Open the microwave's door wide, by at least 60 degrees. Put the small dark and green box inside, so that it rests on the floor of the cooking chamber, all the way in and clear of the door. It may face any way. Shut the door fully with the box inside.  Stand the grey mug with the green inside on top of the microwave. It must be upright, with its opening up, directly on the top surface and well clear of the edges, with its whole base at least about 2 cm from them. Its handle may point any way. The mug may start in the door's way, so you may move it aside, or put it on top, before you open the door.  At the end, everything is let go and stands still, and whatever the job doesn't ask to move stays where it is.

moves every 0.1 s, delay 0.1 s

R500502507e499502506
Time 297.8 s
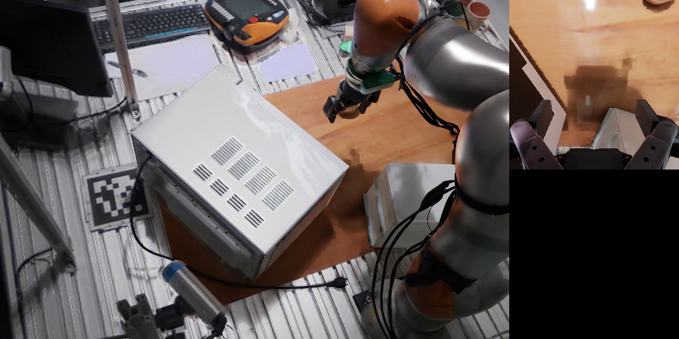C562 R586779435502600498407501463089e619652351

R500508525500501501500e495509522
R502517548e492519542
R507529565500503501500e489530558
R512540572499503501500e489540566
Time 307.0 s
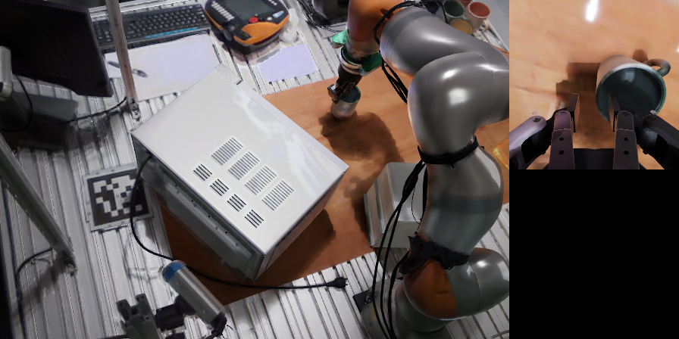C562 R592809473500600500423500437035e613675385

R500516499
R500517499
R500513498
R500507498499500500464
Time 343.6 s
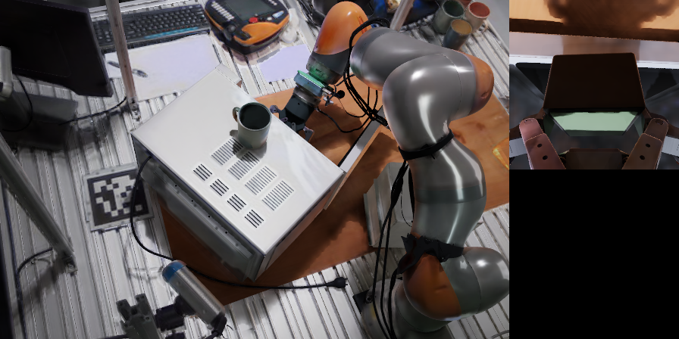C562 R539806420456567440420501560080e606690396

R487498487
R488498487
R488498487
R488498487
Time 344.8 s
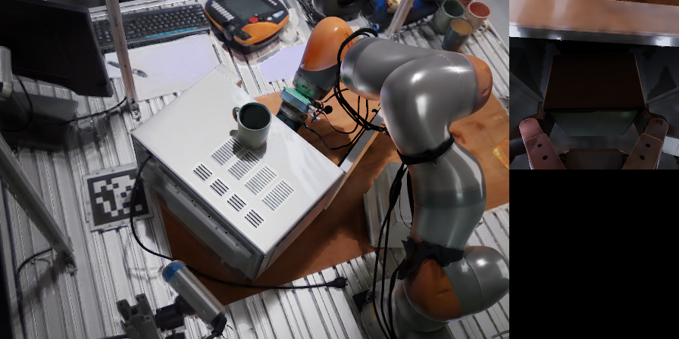C562 R530808409456567440420500560080e603685391

R497504499
R497504499
R496504497
R494503495
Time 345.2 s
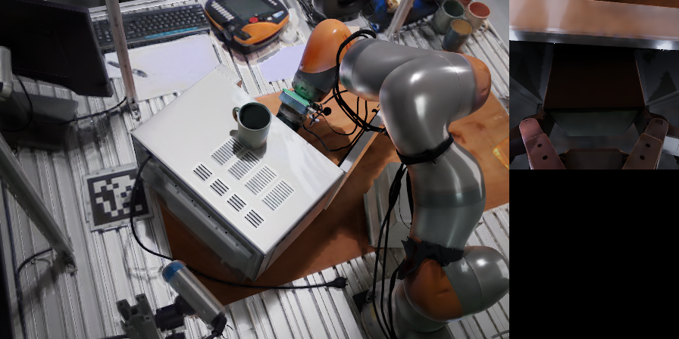C562 R530809409456567440420500560080e602686392

R493504494
R494504494
R495503497500500500514
R497502498500500500508
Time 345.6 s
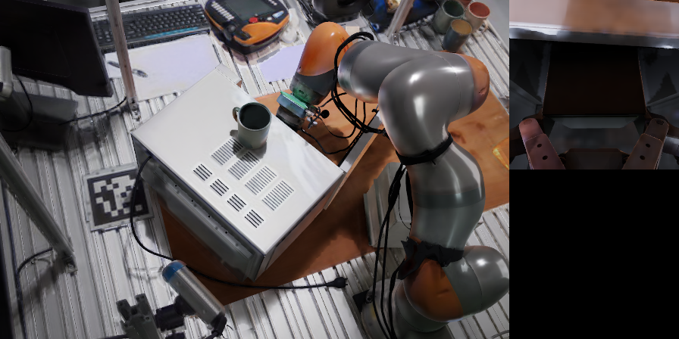C562 R529810407456566440420500560080e602686391

R498501499500500500508
R498501500500500500507
R498500500
R498500500
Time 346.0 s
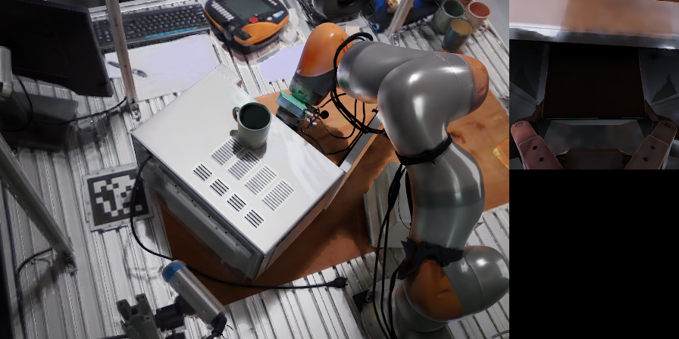C562 R528811407456567440420500560088e602686391

R498500499
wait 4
R503495505
R507491509
R509489513
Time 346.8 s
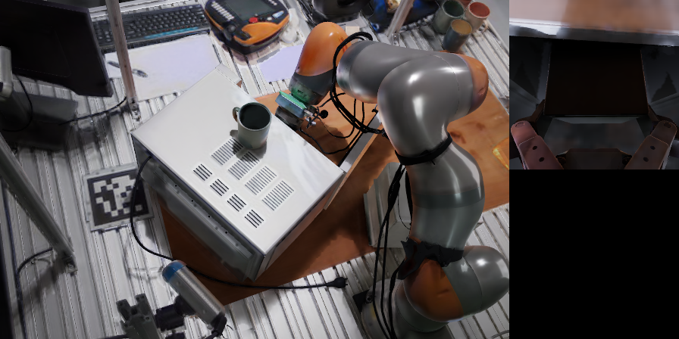C562 R528810407456566440420500559088e602686392

R511489514
R511488515
R511488514
R512488515
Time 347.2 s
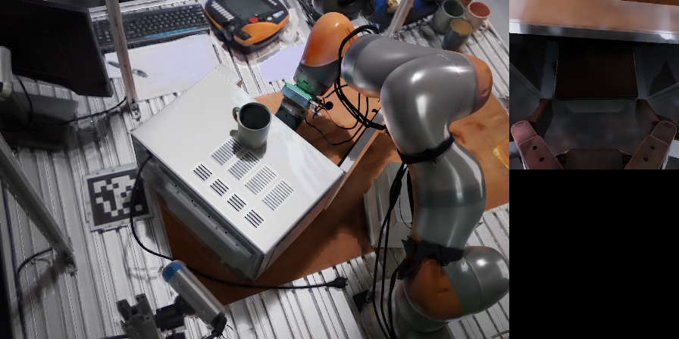C562 R531805412456566439420500559088e604686392

R513487516
R518475524
R523464531
R526459538
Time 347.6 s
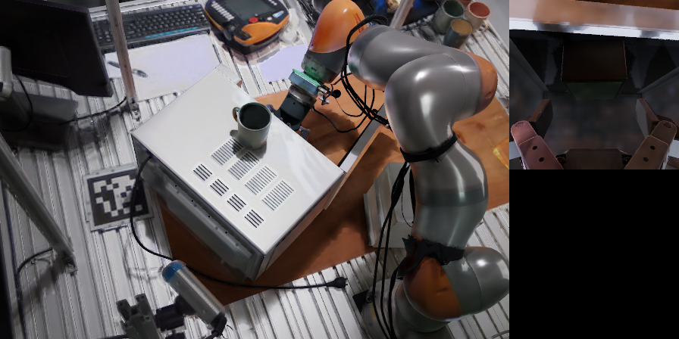C562 R538794420456566439419501559088e607686393

R527459538
R525459535502502499460
R523459532502504498460
R517456522504509496460
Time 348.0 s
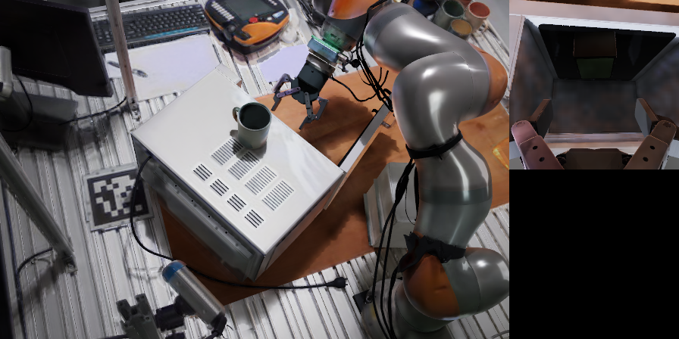C562 R545779431456567440420501560080e610685393

R511453515505514495460
R507447509506516494460
R507446508506517493460
R505464504505510496462e509474473
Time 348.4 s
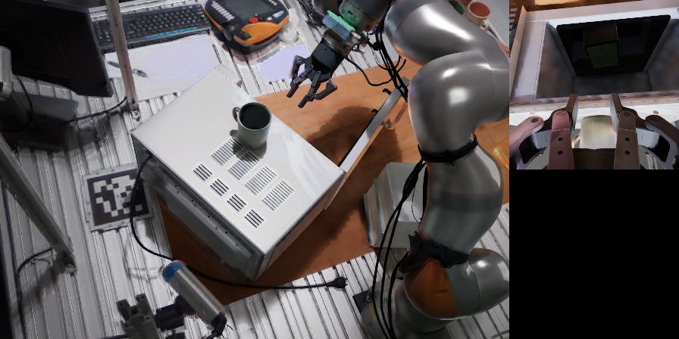C562 R549762437451573453434505575031e614675385

R502484501503502500476e507489489
R501497499500500500491
hold
hold
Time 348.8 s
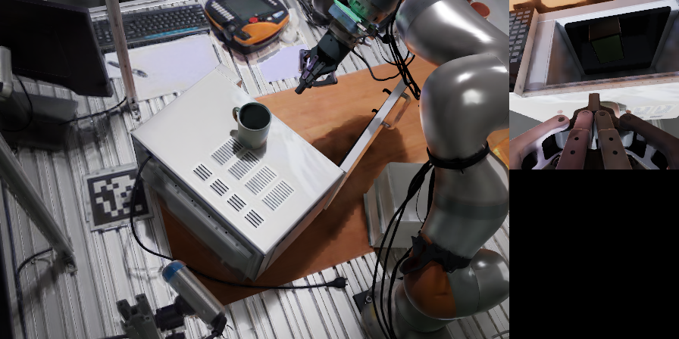C562 R550756437450576458439503579000e616669379

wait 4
R506500501501501500500e503497497
R519500501502504499500e509490489
R538499499503509497500e516481477
R556497496504512495500e522473465
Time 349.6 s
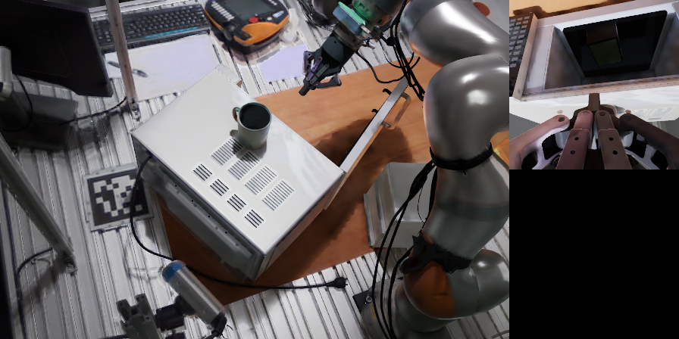C562 R554757437450577460441503581000e618666376

R569496491504515494500e524469454
R576497484505517494500e524468445
R578500475505517494500e521469439
R573501469505516494500e516473436
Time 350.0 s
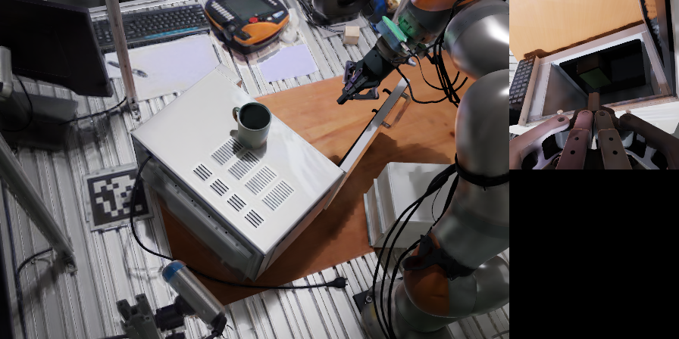C562 R581759432450583474459503591000e626656359

R565503466505515494500e510478438
R553504467504514495500e505484444
R539503472503511497500e501489456
R523501482502506498500e500494472
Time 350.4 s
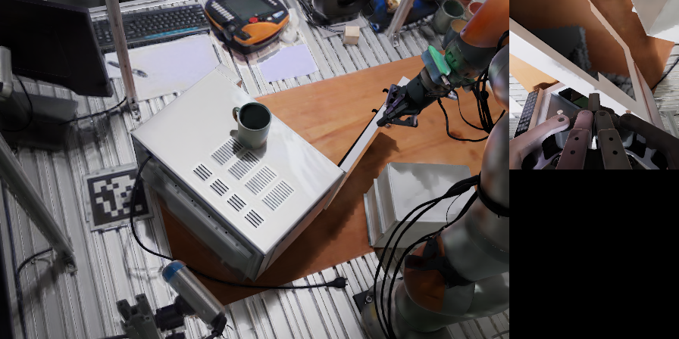C562 R605762419453587488477501597000e630648339

R510500492501503499500e500497486
R502499499
hold
hold
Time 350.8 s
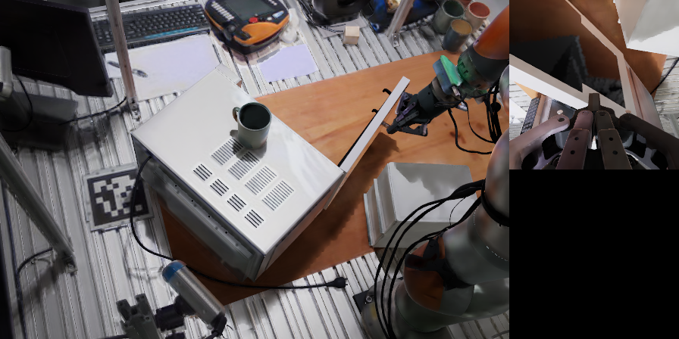C562 R609762416453588491481500598000e630647333

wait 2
R499506500
R499512500
R499515499
R499510499
R499510499
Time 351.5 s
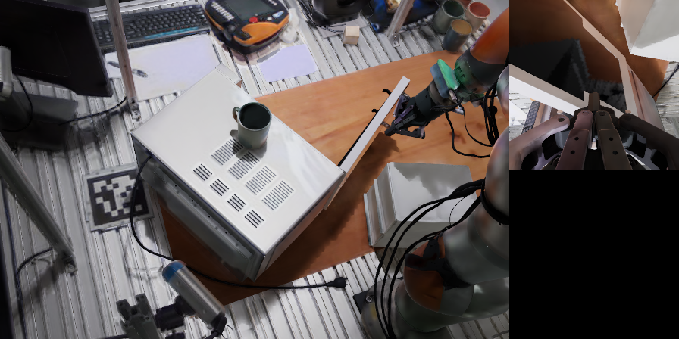C562 R609766416454588491481500598000e631647334

R499513500
R499516499
R499510499
R495507502
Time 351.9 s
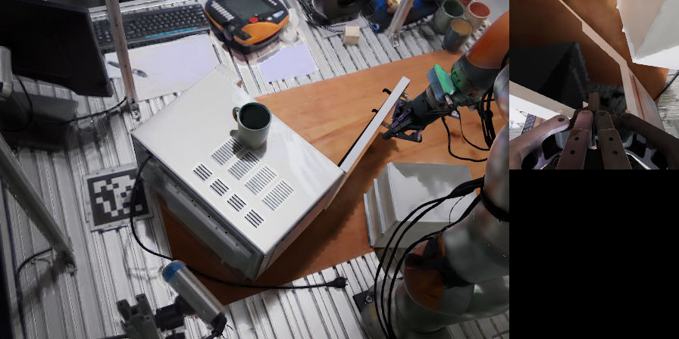C562 R609771416454588491481500598000e631648336

R491507506
R489508506
R488505507500498500500
R487502508500497500500
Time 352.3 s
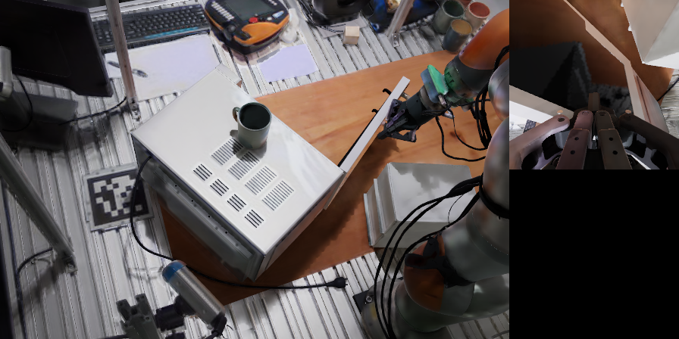C562 R606773419454588491481500598000e631648339

R487501509500496500500
R487501509500496500500
R487501508500497500500
R488501507499497500500
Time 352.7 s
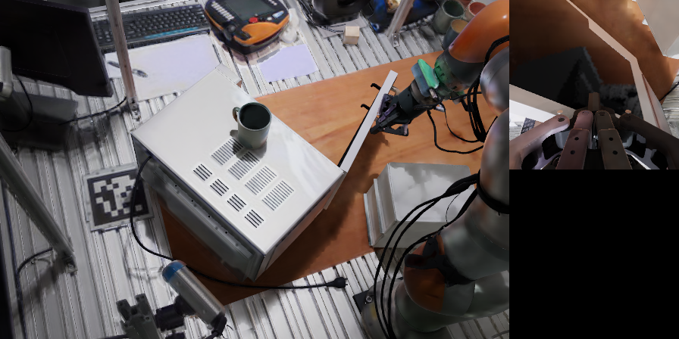C562 R601773423454588490477499597000e630649343

R487501506499496500500
R486502506500496500500
R485502505500496500500
R486501506500496500500
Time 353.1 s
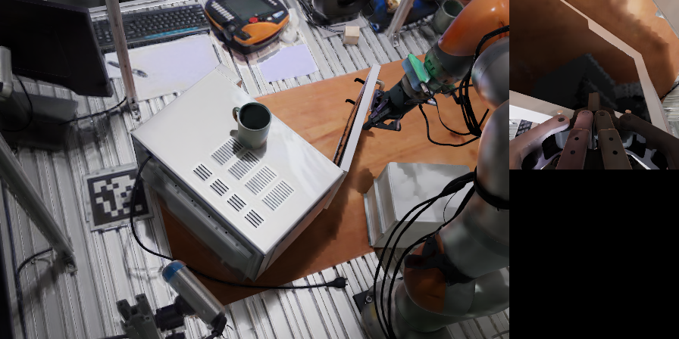C562 R596773425454588487472499596000e630650346

R486501506500496500500
R489501503
R488501502499497500500
R487501503499497500500
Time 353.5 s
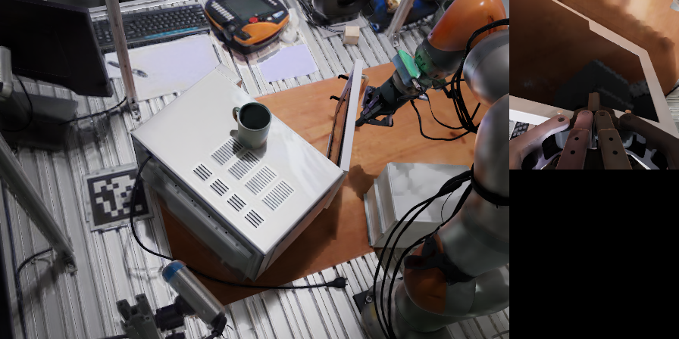C562 R592773427455588486469499595000e629651349

R484502503500496500500
R484502502500496500500
R484501502500496500500
R488501502
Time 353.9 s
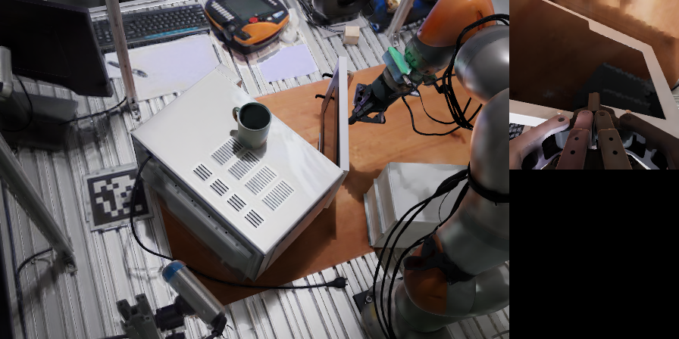C562 R586773429456588484465499594000e628652352

R488501501499497500500
R486501500499497500500
R484501500500496500500
R483501499500496500500
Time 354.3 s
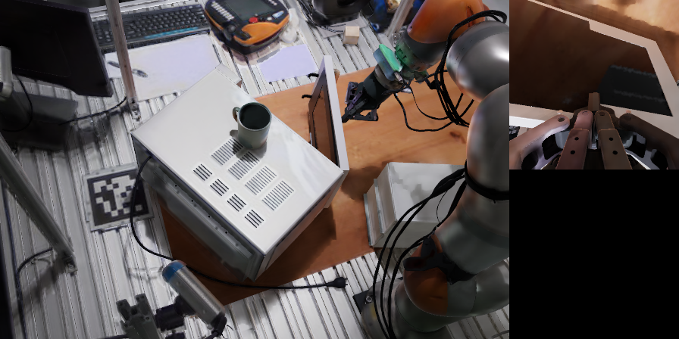C562 R582773429456588482462500592000e627653354

R484501500500496500500
R487501500500497500500
R487501499499497500500
R486501497499497500500
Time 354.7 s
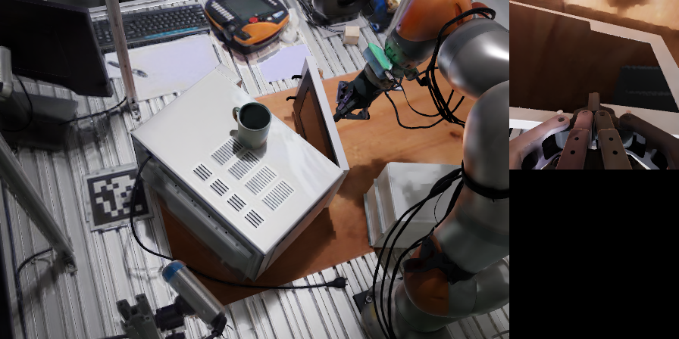C562 R576773430457588480458500591000e626654356

R484501496500496500500
R484501496500496500500
R484501497500496500500
R487501498
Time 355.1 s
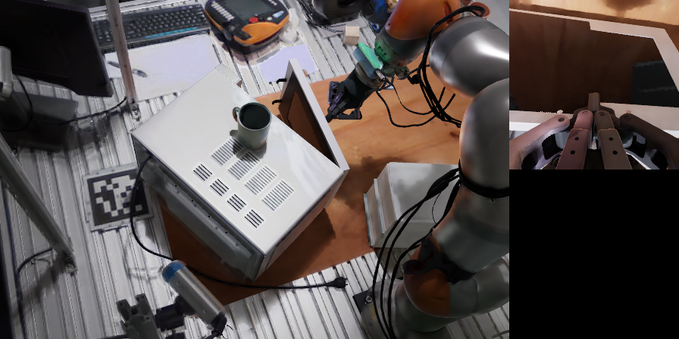C562 R570773428458588478454500589000e625654357

R487501496500497500500
R487501495500496500500
R486501494500496500500
R486501494500497500500
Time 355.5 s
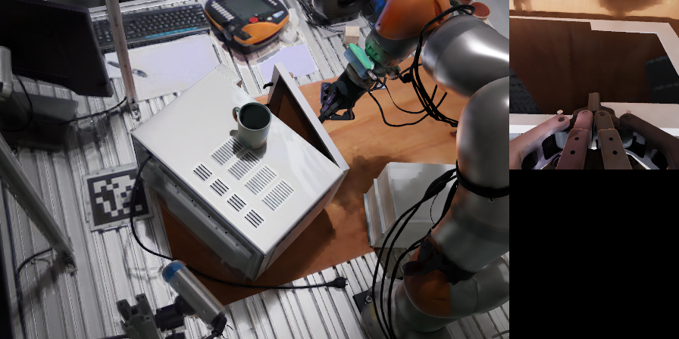C562 R565773427459588477450499587000e623655357

R487500495500497500500
R489501495
R492501497500498499500
R493501496
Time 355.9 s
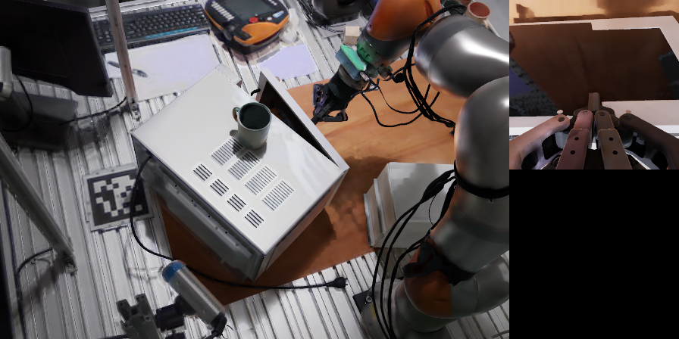C562 R561773425460588476448499585000e622655358

R492500495500498500500
R493500494499497500500
R493501495
R494501496
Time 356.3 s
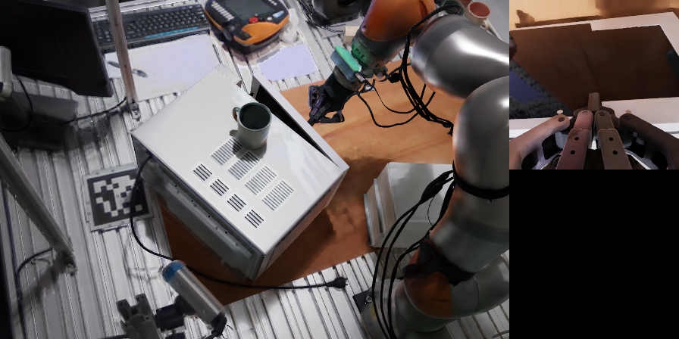C562 R559773424460588474446500584000e621655358

R494501496500498500500
R495501496
R495501496
R496501497
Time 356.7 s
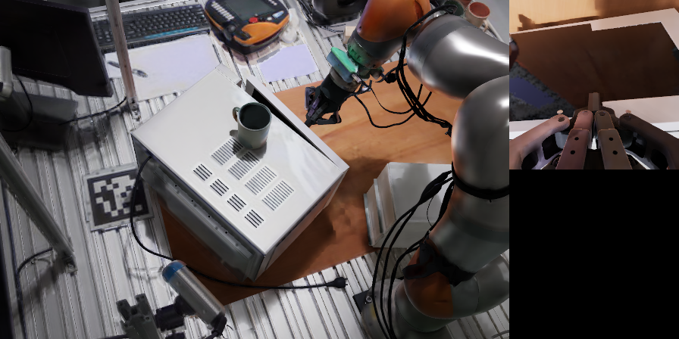C562 R557773423461588474444500583000e621655358

R496500497
R496500497500499500500
R497500497
R497500497
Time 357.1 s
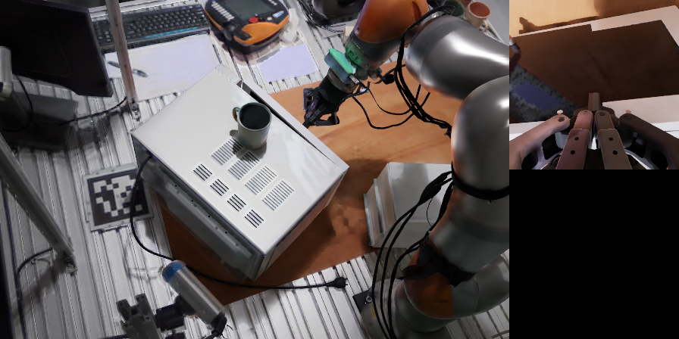C562 R556773422461588473444500583000e620655358

R497500498500499500500
R497500498
R497500498
R497500498500498500500
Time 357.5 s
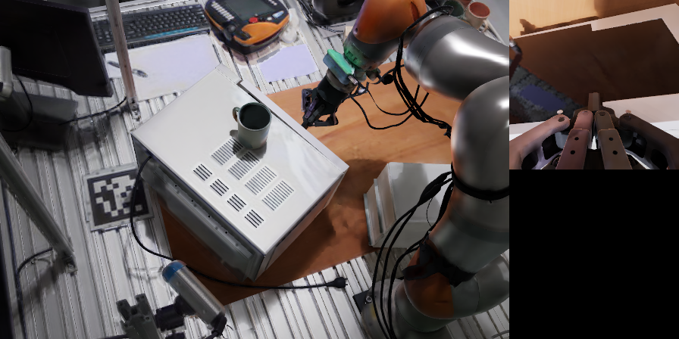C562 R555773421461588473444500583000e620655358

R497500498
R497500498
R497501497
R497501497
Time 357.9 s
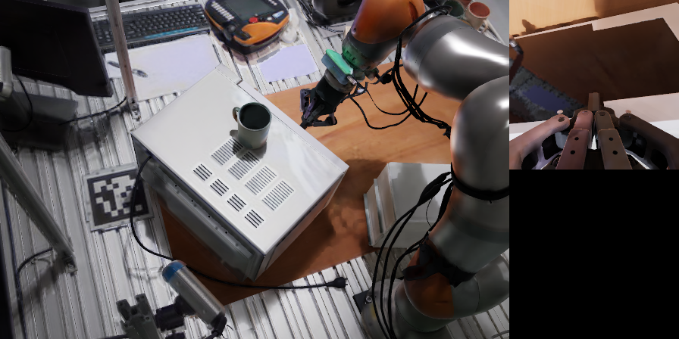C562 R554773421461588473443500582000e620655358

R498501497
R498501497
R498500497
R498500498
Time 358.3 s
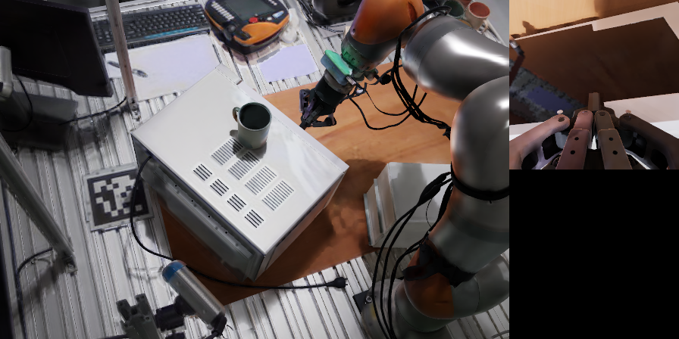C562 R554773421461588473443500582000e620655358

R499500498
R499500497
R498500498
R498500498
R499500498
R506487505
R513474513
R517468521501500500540
R519468522501500500540
R518468521500500500540
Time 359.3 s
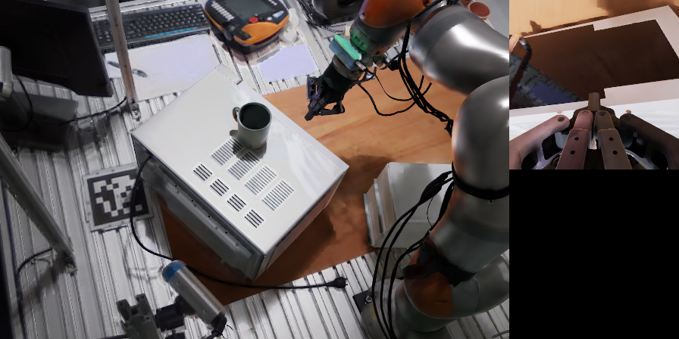C562 R559761426462588472441500581012e621655358

R518468521500501500540
R511482514501501500540
R505495507501501500540
R502501500500500500540
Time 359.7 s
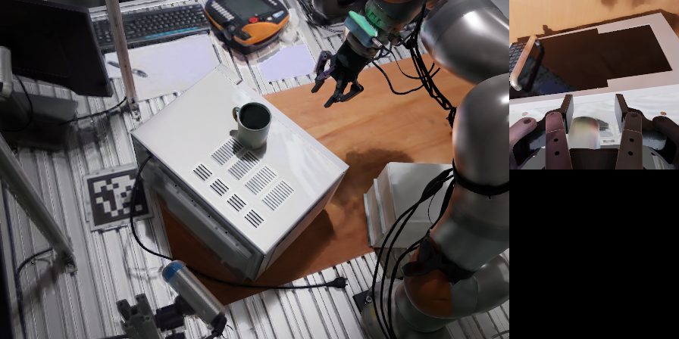C562 R563753431461588473442499581060e622656360

R501501500500500500528
R501501500500500499516
hold
hold
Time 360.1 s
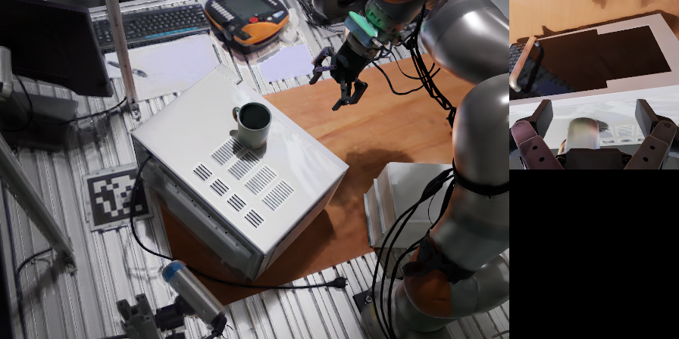C562 R563753431462588473442500581088e622656360

hold
hold
hold
hold
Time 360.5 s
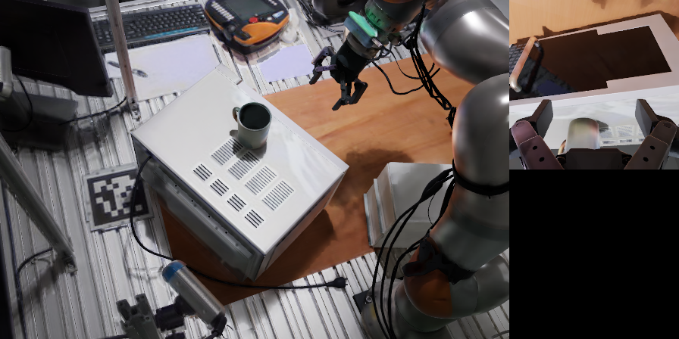C562 R563753431462588473442500581088e622656360

hold
hold
hold
hold
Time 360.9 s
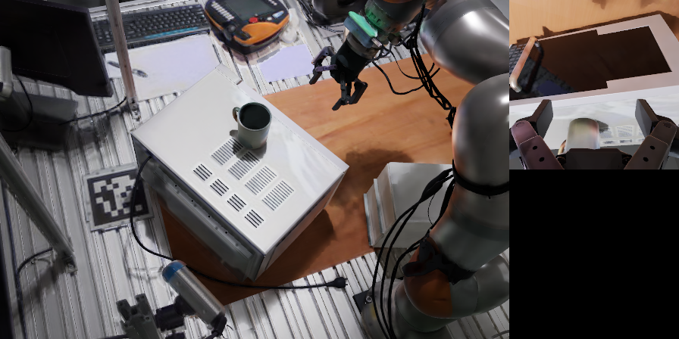C562 R563753431462588473442500581088e622656360

hold
hold
hold
hold
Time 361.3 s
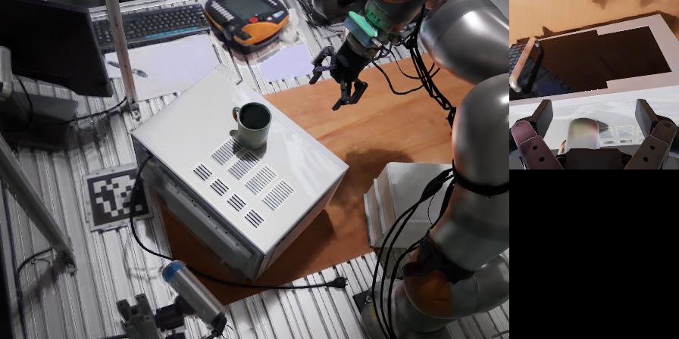C562 R563753431462588473442500581088e622656360

done
